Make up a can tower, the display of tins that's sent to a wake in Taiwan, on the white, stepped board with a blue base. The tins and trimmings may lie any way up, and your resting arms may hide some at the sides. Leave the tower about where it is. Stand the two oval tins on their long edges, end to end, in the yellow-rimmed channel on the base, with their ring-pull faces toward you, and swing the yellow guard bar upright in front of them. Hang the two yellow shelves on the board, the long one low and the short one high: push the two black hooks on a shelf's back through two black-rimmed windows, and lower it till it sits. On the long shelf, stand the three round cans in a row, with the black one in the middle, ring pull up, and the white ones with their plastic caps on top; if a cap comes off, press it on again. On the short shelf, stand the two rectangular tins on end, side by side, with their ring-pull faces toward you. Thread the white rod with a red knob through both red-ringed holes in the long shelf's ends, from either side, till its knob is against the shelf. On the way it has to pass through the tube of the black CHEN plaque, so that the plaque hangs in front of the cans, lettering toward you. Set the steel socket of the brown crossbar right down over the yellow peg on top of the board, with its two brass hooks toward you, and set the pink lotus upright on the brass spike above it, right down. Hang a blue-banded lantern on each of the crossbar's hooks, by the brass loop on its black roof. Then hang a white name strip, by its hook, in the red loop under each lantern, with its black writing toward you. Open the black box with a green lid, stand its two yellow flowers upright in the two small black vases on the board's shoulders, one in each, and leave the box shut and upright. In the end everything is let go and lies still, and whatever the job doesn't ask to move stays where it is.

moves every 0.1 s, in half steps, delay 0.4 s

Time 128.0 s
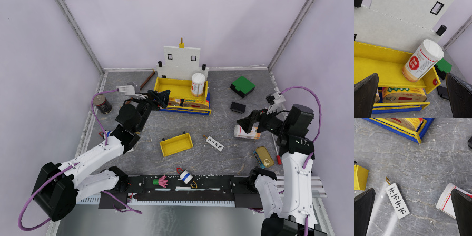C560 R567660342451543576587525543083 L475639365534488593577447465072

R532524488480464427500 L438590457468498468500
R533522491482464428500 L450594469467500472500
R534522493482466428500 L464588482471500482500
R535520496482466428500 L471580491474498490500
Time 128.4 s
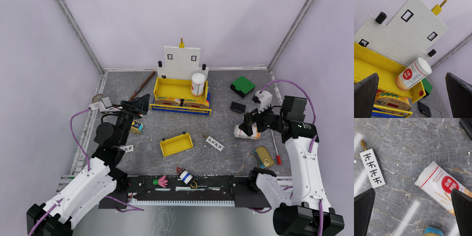C560 R570666340456566561583503556083 L457633353521476595563429468072

R533520500482466428500 L489580504472500498500
R534518502484466429500 L502586514468504503500
R534522502481466430500 L513592521463506505500
R534524502481466430500 L514594524462506507500
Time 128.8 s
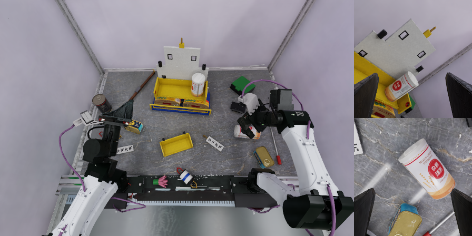C560 R573671339471584546569485571083 L446630345511466593551421466072

R532528506481466430500 L512592523462506507500
R529530509481466430500 L512590523464506508500
R525530513485468436500 L510586522466504507500
R519532517489472442500 L509576519469502506500
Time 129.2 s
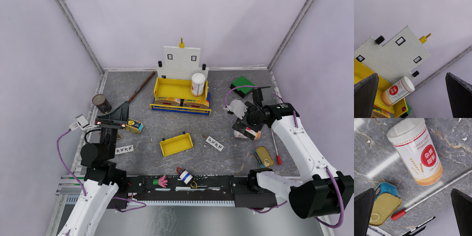C560 R576677339492594533549475584083 L444629343509463593550421464072

R516530518491476452500 L507558514476502505500
R511528520493478462500 L506538507483500503500
R510532511495488478500 L503522503490500502500
R511536500495496491500 L502512501
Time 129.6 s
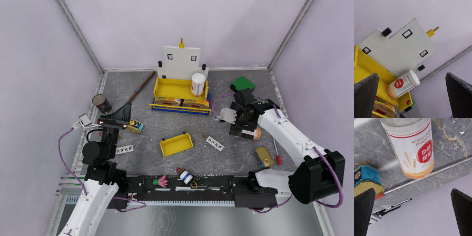C560 R578682341515596524526472593083 L444635345511470595550419469072

R508526497
R505514498
R504504502 L498496499
R503504499 L496494498
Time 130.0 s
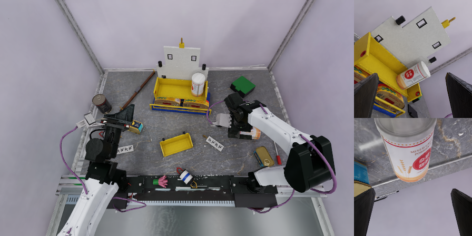C560 R579688343527594522514473595083 L445641346512479597551418476072

R504504495495498496500 L496494498
R504504495495498498500 L498494499
R504504495495498498500 L498494499
R504502495 L498494499
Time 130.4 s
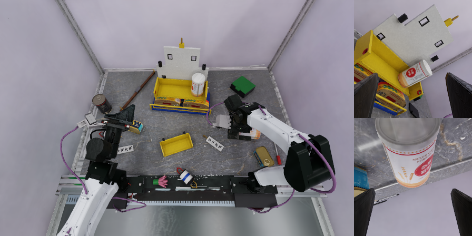C560 R579690343527593523514472595083 L445642346512480597551417477072

R504500495 L499494497
R502500495 L501494498
R502500495 L500494500
R502500495 L500496500
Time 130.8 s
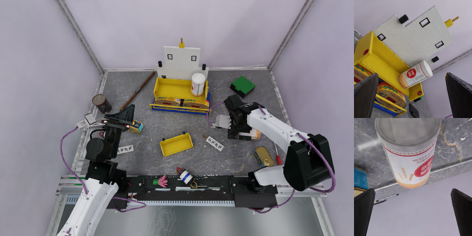C560 R579690343528593522513473595083 L445642346511480597551417477072

hold
hold
hold
hold
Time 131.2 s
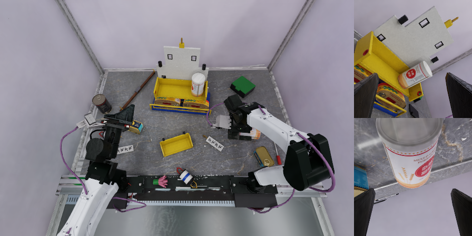C560 R580690343528594522512474596083 L445641346511480597551417477072

hold
hold
hold
hold
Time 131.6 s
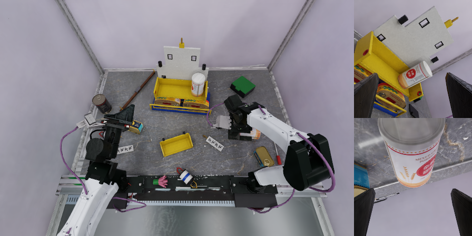C560 R580690342528594521513475596083 L445641346511480597551417477072

hold
hold
hold
R494512513505494509500
R489526526510486518500
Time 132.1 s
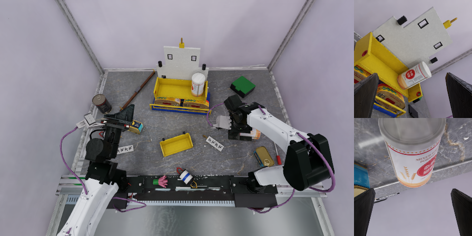C560 R580690342528594521513475596083 L445641346511479597551417476072

R494550532510488516500
R497560540512492512500
R500562544511494509500
R501566542508496506500
R507556529505498502500
R511544520503500499500
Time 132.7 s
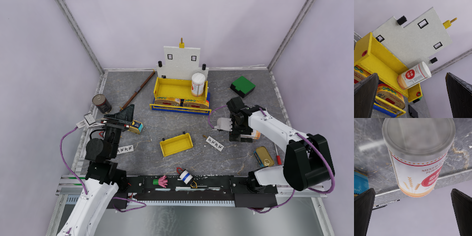C560 R581696342525595521511476596083 L445641346511479597551417476072

R505524518
R501512518
R496504518506498501500
R496502514506498501500
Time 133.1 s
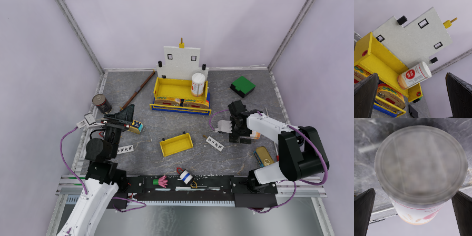C560 R584706344524595520511477597083 L445641346511479597551417476072

R497502512
R496502509
R496500509
R497500507
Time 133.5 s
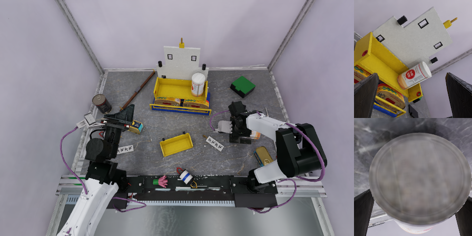C560 R585708345525595520511476596083 L445641346511479597551417476072

R498500504
hold
hold
R500500500500500500460
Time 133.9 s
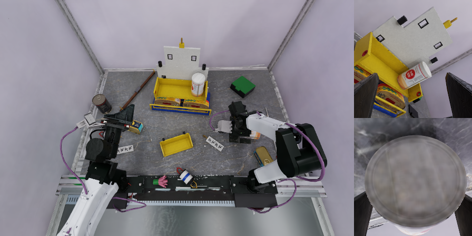C560 R584708346524594522511475596083 L445641346511479597551417476072

R500500500500500500460
R500484504506500501460
R499470508512500503460
R498454514520502505460
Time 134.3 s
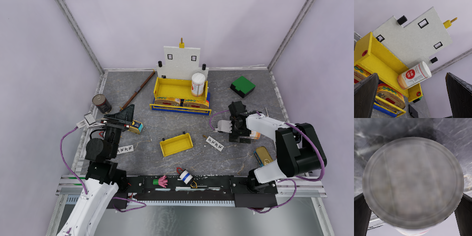C560 R584708346524594523511474596078 L445641346511479597551417476072

R495440520526502505460
R494438524526500505490
R496446523524502504490
R499462517516502503490
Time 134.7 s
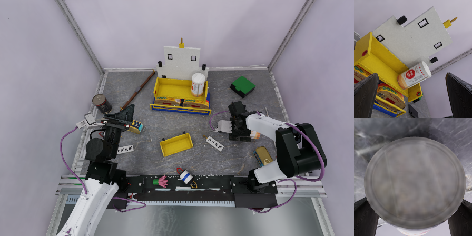C560 R584708346524594523511474596066 L445641346511479597551417476072

R499470513513502501490
R499474513511502500490
R500474511511502500490
R499474513511502500490
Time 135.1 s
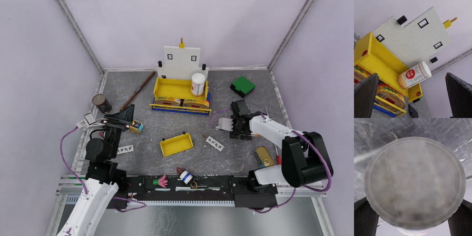C560 R584702348521593531512466593066 L445641346511479597551417476072

R499474513511502500490
R499474513511502500490
R500480511508502501490
R500486511506502501490
R500490509
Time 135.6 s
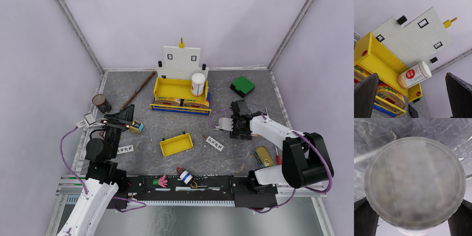C560 R584702348521592532512466593066 L445641346511479597551417476072

R500492509
R500492509
R500492509
R501494507
